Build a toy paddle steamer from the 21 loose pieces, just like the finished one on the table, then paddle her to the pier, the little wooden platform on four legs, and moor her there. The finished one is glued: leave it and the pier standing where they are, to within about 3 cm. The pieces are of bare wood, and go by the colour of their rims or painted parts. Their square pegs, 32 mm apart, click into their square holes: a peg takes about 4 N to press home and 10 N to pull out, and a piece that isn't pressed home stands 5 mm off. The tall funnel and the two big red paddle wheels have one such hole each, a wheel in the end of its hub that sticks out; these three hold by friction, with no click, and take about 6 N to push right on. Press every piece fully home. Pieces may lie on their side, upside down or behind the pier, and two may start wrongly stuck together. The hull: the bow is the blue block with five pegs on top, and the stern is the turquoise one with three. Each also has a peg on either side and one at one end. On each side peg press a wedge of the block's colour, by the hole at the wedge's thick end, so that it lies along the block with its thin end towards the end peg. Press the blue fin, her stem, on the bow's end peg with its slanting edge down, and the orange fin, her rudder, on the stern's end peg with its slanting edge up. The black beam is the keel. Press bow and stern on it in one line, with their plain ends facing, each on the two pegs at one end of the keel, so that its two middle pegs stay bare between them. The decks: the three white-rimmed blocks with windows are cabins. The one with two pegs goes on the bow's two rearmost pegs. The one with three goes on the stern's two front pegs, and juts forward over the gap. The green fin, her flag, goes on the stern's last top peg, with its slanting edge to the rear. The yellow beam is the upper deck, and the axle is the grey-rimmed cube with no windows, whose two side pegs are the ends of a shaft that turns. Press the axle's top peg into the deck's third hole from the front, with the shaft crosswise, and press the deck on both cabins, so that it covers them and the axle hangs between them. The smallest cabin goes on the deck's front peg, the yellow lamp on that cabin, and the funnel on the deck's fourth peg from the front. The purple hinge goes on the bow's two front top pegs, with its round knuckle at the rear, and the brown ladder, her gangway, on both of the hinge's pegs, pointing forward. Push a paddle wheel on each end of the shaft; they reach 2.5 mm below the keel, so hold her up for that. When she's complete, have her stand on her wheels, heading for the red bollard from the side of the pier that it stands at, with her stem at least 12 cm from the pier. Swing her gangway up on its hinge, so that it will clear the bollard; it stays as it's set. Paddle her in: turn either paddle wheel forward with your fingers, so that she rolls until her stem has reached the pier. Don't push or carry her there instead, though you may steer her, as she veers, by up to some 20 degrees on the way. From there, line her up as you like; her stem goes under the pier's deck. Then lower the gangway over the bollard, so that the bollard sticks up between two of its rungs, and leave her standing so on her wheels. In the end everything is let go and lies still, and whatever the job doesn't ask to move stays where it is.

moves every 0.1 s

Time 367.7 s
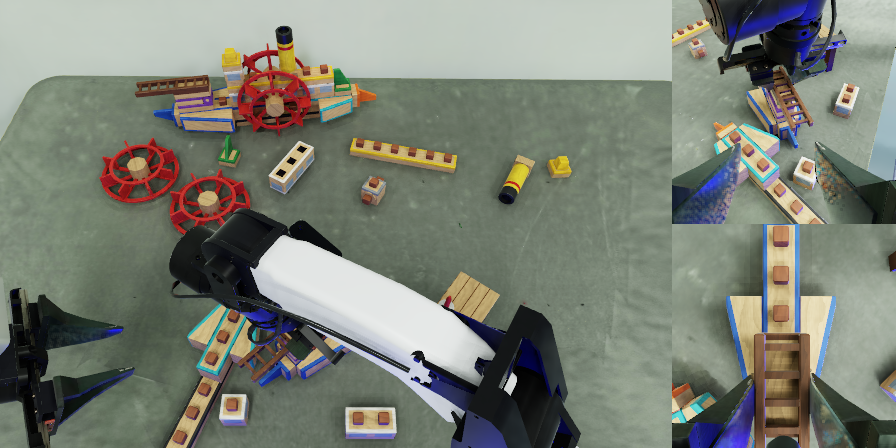C553 R495658322523595523570500429031 L452627301579549537542499409045

R499504499
R500503500
hold
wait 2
R500506499498500500490
R500513497
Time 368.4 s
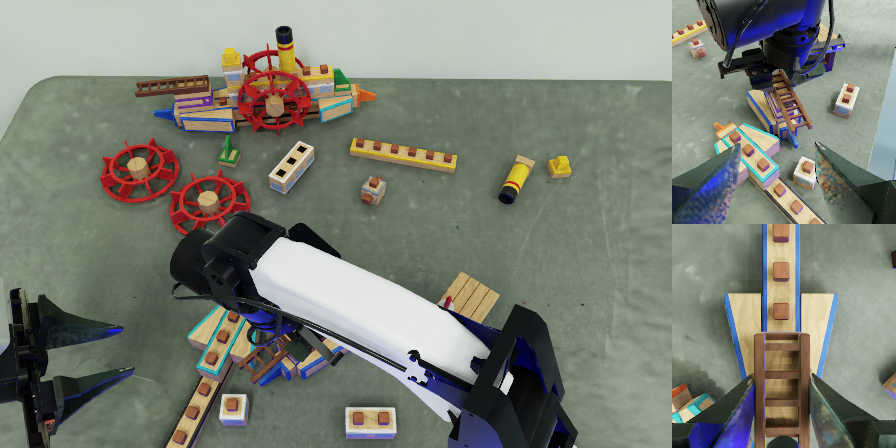C553 R495659321523595522570500429031 L452627301579549537542499409045

R500514497497500500490
R500515496496501499490
R500513496496501499490
R500511496496500499490
R500511496496500499490
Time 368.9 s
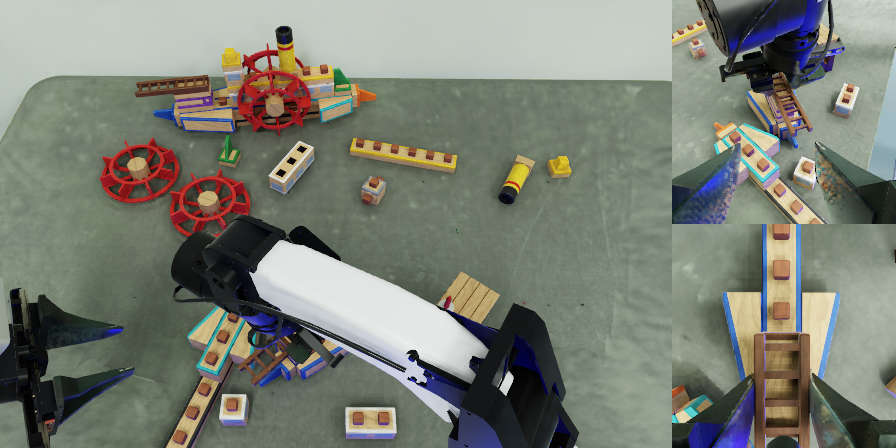C553 R495660321523595522570500429031 L452627301579549537542499409045

R500510496497500499490
R500510496497501499490
R500511496497500499490
R500502499499500500490
R500493501501500501490
R500496501
R500499500
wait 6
R500499500499500500515
R500499500500500500515
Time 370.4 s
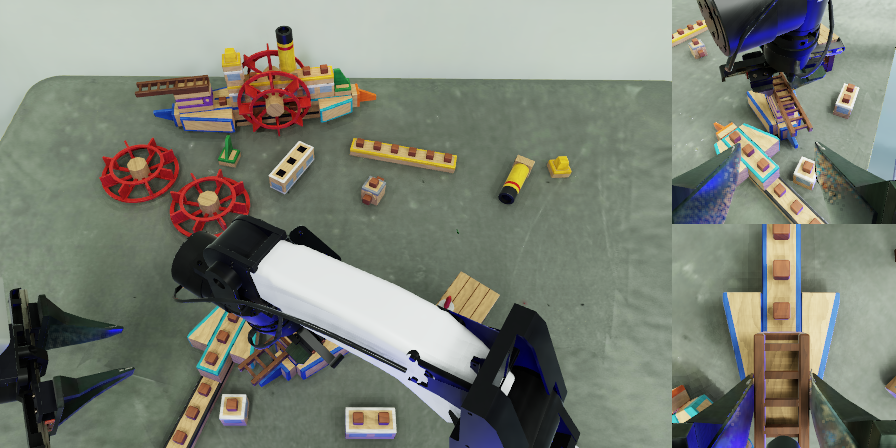C553 R495660321522595522570500429038 L452627301579549537542499409045

R500499500500500500513
hold
hold
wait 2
R500487494
R500475489
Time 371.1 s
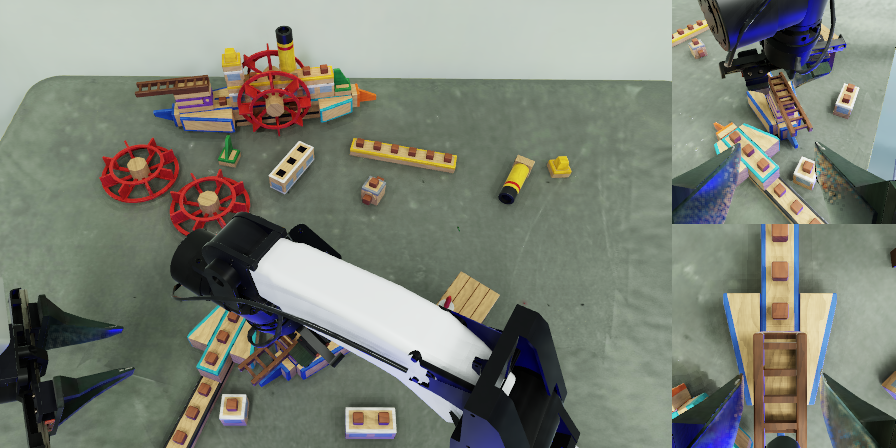C553 R495658321522595522570500429045 L452627301579549537542499409045

R503467480499493500525
R507465473498487500525
R511470471497482500514
R513477471496480500500
R515484472497479500500
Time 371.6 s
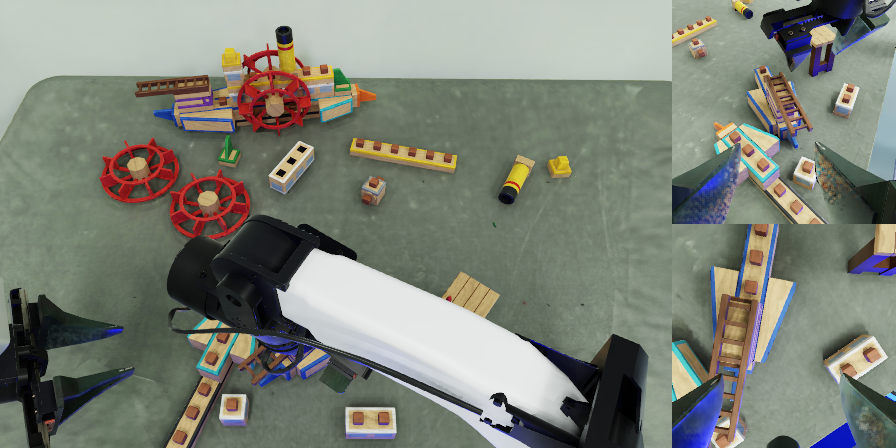C553 R499644310518596524582499443070 L452627301579549537542499409045

R515486472498478501500
R515490473498477502500
R516492474498478502500
R515496478498480502500
R513499480499481502500
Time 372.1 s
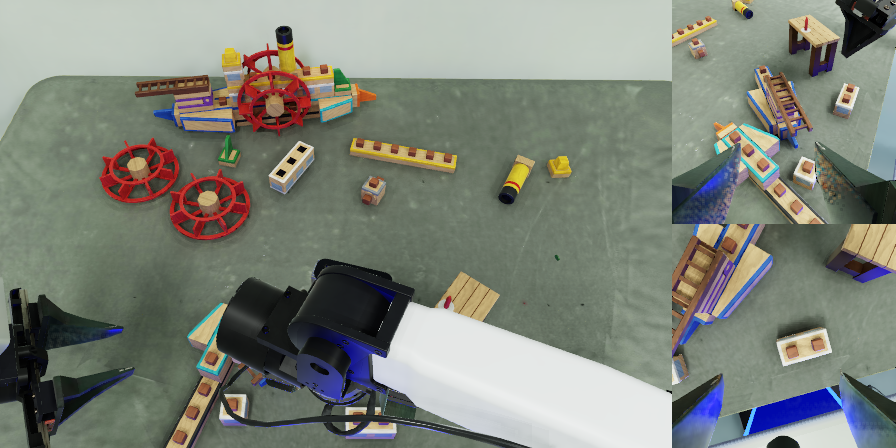C553 R509639296508597525597498475070 L452627301579549537542499409045

R511502483500484502500
R510502485500486502500
R508503488500488502500
R507504490500489502500
R503503494500493502500
